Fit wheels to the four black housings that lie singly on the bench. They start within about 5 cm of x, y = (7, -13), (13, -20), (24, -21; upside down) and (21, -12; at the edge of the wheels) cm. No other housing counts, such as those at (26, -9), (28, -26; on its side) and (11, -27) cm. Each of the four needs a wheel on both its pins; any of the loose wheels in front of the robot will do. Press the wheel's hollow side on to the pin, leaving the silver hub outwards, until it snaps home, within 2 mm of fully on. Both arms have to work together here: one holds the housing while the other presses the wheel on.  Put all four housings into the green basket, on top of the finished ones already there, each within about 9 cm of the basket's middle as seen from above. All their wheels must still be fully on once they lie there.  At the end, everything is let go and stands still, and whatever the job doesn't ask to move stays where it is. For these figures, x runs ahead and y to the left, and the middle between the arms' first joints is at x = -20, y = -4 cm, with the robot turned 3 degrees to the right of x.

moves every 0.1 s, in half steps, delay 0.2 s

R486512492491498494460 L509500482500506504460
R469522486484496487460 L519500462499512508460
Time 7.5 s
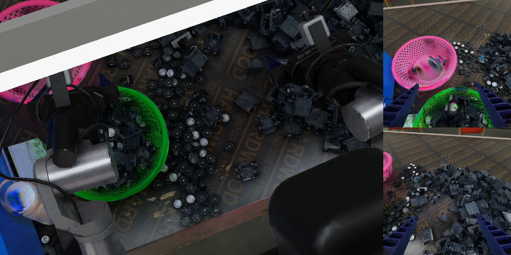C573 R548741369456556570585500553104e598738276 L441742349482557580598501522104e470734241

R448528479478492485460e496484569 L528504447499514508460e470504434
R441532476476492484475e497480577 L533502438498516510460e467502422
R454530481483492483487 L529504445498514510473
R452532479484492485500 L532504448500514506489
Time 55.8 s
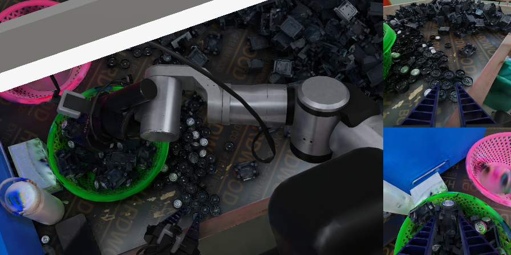C573 R439760327428570505517510598040e551698314 L501788290545534583588500452031e455717186

R506522502510496497490e499492504
R506520502509496499490e499490504
R506518507512494498490
R505516504508496497490
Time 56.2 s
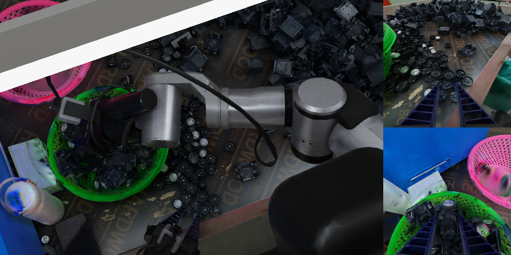C573 R438763327428569507514505599040e550698313 L501788290545534583588500452031e455717186

R503512503
R503506503
R505506504
R505506504
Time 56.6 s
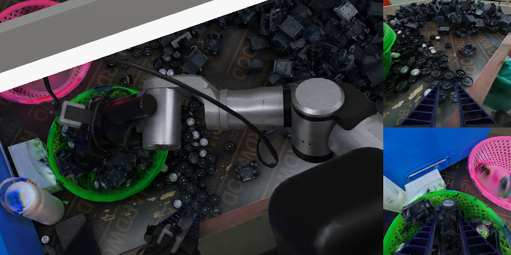C573 R438765327428569508512501599040e550698313 L501788290545534583588500452031e455717186

R505506504
R505506504
R505506504
R505506504
R503504503
R503502503
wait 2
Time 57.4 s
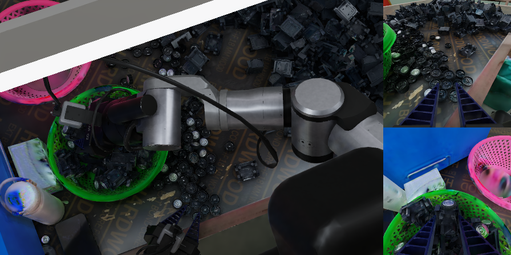C573 R439765328428569508512500599040e550698313 L501788290545534583588500452031e455717186

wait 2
R500502500500500500514 L508502507500494500500
R500502500500500500512 L516504515500490500500
R500500500500500500509 L519504516501488498500
L517502517500488500500
R503486499494508498500 L511512511498492499500
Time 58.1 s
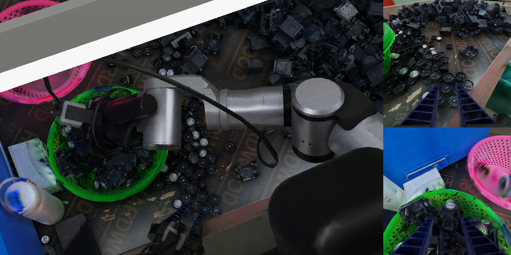C573 R439766328429569509512500599050e550697313 L503789293541534585590500456031e458719186

R506470500489518496500 L506518507
R512444498487524495500e503458525 L503524508
R519430497483530495500e508450529 L508520512
R535436494485526494500 L509514514
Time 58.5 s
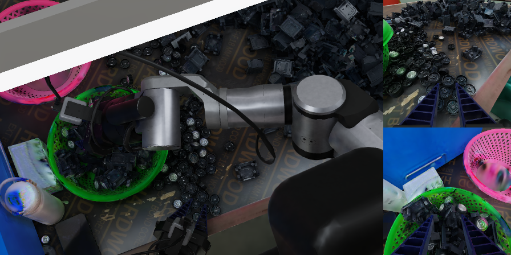C573 R441760328432573512525508596050e551694316 L504792295537534586592500460031e464723186

R543444489485526494500 L511508515
R530456490488518497500 L508504512
R536464486488516497500 L506502507
R554470489484524496500 L504502506
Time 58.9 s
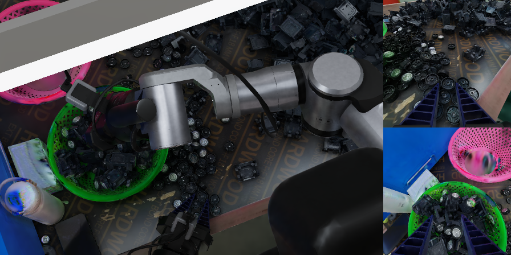C573 R449751327439577516542514590050e554688321 L506794298537534586592500460031e465725189

R540474490488518497500 L507502505
R544484487488518497500 L504502501
R560488485484526496500
R548490489488518497500
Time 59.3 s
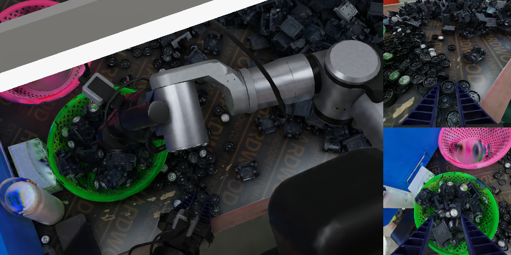C573 R460747325445581518557521579050e560686325 L506794299537534586592500460031e465726190

R546494488486518497500 L503502499500500500477
R561500488483526495500 L503502499500500500477
R547500491488518497500 L502502501500500500485
R546504488488518497500 L501502498500500500485
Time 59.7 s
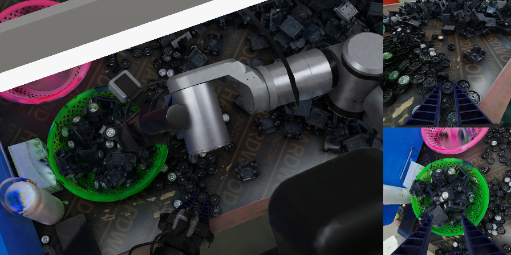C573 R471747324451585519569525568050e566686328 L506794299537534586592500460023e465726190

R559508487483526495500 L501502498500500500485
R548508489487520495500
R545510490488518497500 L501486498497500503490
R555514487484524496500 L501472498494500504490
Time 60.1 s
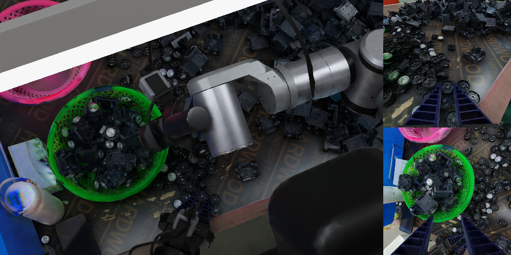C573 R482749322457589518580528553050e573688330 L506794299538534586592500460023e465726189

R547514491487520495500 L504472500495502502490
R543512489486518497500 L503474497489504506490
R556520490484526496500 L501470496480504512490
R546518493488520497500e534528496 L504468500486504509490
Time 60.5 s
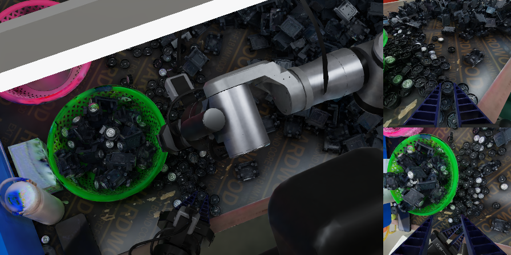C573 R493752319463592515588529538050e579691331 L506790299537539584591501460023e461723189

R543518489488518497500e533532492 L505474498485506511490
R551524490484526496500 L499484493476506516490
R542520493486520497500 L501480498482506512490
R542522493486520497500 L500486494483506510490
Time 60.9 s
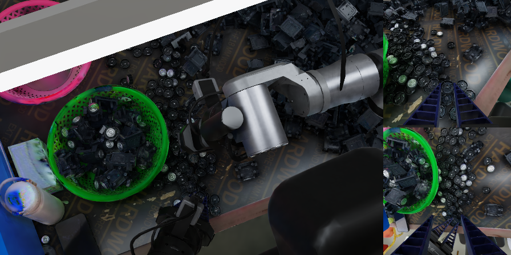C573 R504757318469594512594528520050e586696330 L505786298534555576590504457023e452719193

R549530491484526496500 L494496487477506514490
R540526492487520495500 L497492492482506512490
R538526491487520495500 L495494491482506512490
R546534493484526496500 L491500486476506516490
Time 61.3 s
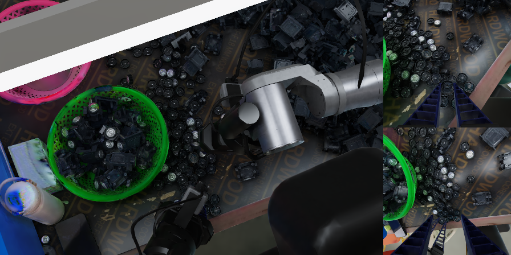C573 R514764316475597507597525502050e595700329 L504785296531569566588505453023e444717201

R540530492488522497500 L493496491482504512490
R533532494488522497500 L496496490482506512490
R537542493484526496500 L488502480476506516490
R534538496487522495500e528526479 L493496491484506513490e501510539
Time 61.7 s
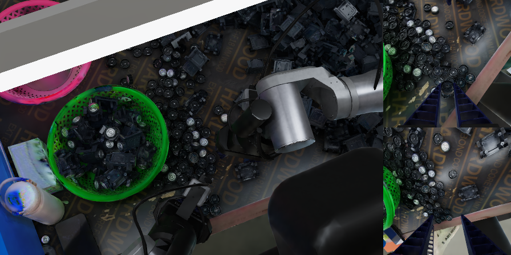C573 R522770314479598502597521484050e602703326 L501785293525581554586507450023e441716210

R527540498487524495500e520530476 L492498488480506513490
R525550497483530495500 L484500481471506519490
R520550497483528493500 L481498484470508520490
R508540501485524494500 L482500480470508520490
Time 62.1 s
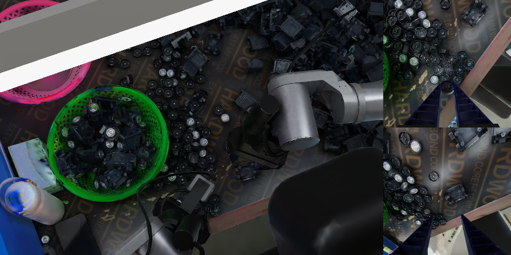C573 R529780313483598495593514466050e607708322 L499785289517591538583507445023e441718220

R497518501485560494500 L481500482470506520490
R497504503482598491500 L483500483470508520490
R496496500482606491500 L484508485470508522490
R496496500485606490500e507550451 L486514486468508522490e522484584
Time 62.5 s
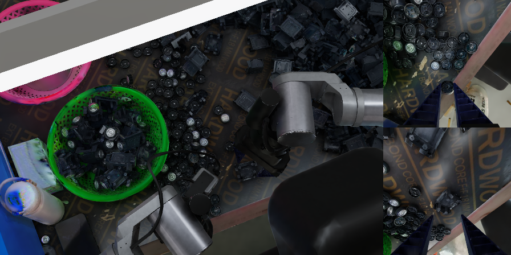C573 R532787312486598489574503433050e609713318 L495785285504599515579506440023e444719236

R494496500491558496500e501536464 L488522487468506522490e524478585
R493496497497514503500 L483528493469506524490
R496496505 L492530493473506519490
R499498504 L493528495480504513490
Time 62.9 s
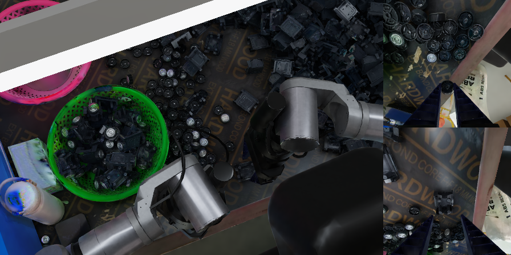C573 R532787312486598488527492404050e610719311 L492789282489599492575503435023e450717251

R499498504 L496522494485504511490e519480544
R499498504 L496516494488502508490e509472542
R499498504 L495512502493502506490
R498498506 L498512499494502504490
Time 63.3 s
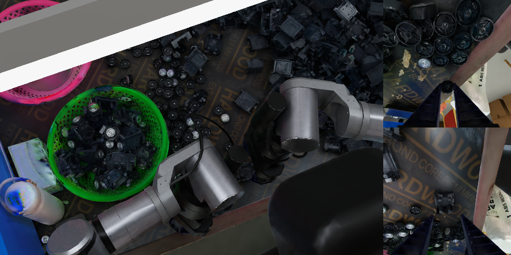C573 R532787312485598489527493404050e611719311 L491794281480596479573501432023e457716260

R498496506 L503512499495502502490e507482525
L503508499e502474527
L495502502
hold
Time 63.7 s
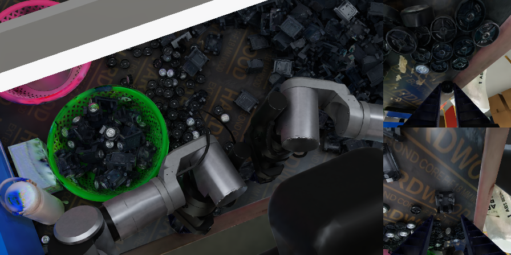C573 R531786312485598489526493404050e611719311 L491796281477594476573500431023e458713265

L501500498500500500514
L501500498500500500507
hold
hold
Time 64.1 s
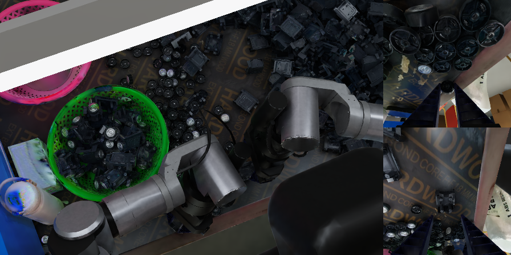C573 R531786312485598489526493404050e611719311 L491796281477594476573500432028e458712267

hold
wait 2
L500502500507500492500
L500502500515500484500
L500500496522500478500
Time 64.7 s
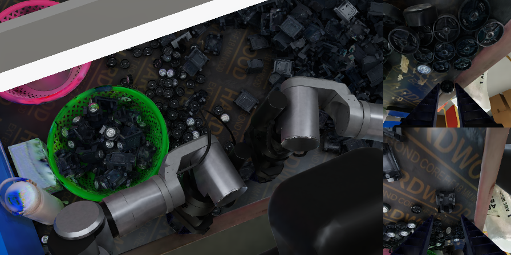C573 R531786313485598489526493404050e611719311 L491796281477595477573501431030e457712265

L504498495526502474500e431474451
L503498493526502474500e431472440
L500498494527502474500
L504500491522500477500
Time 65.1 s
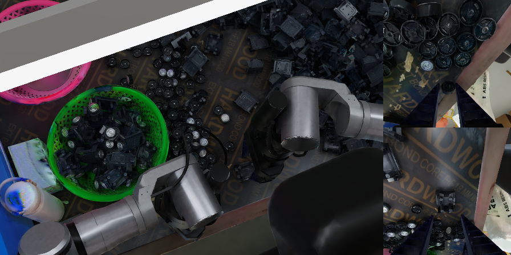C573 R531786313485598489526493404050e611719311 L490796282493600493573501431030e445708256

L503500493516500481500
L505500498509500488500
hold
hold
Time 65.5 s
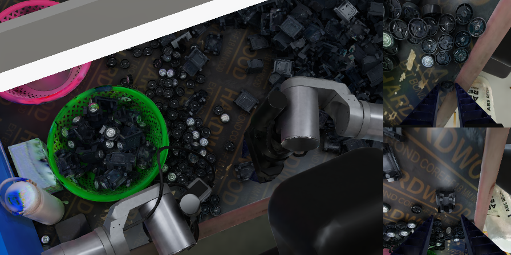C573 R531786313485598489526493404050e611719311 L490796281507599508573500431030e436705245

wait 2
R500512500502500494500 L497500497
R502522501507500488500 L493500495
R503542493509498482500 L493502495500500500478
R504556491512498481500 L498500499500500500478
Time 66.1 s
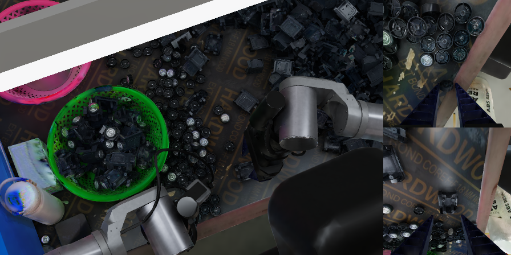C573 R531787314487599491525494403050e609719311 L490796280508599509573500431030e435704243

R504548491509498482500 L500500500500500500486
R504536491509498484500 L500500500500500500486
R501518496506498491500 L500494500501496498486
R501508492 L500486500500490494490
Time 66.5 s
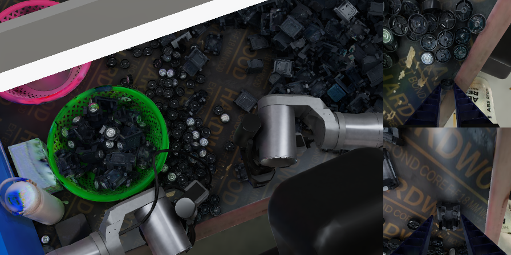C573 R532796314499600499525499403050e602722311 L490796280508599509573500431023e434704242

R502504494498498499465 L502476501499484491490
R502504494498498499465e500490511 L505470504500482489490
R501502496501500498476e499488513 L510466508500482489490
R503504497501500498476 L512464509500482489490
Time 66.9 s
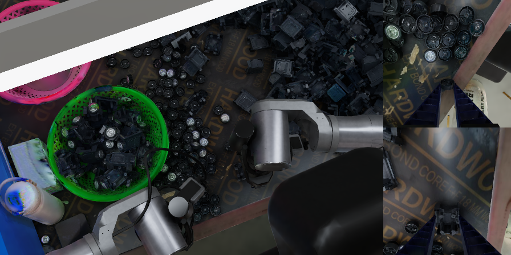C573 R532797313501600499526499403040e600722311 L490792281513599510579496439023e433702240

R502482494500498500476 L514464512502484490490
R504460495 L516466515502482490490
R496450499494504509490 L519470516500482489490
R492450503490510515490 L519472516500482489490
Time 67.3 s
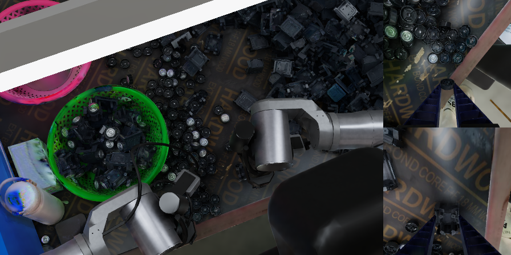C573 R532795313502600500526499403040e601720313 L493785282519597513585490448023e431699239

R491454505485514522490e549480507 L522472520500482489490
R487456506480516529490e556484499 L522472522500482489490
R488458513480518529490 L523474522502484490490
R486460514480518529490 L525476525503484488490
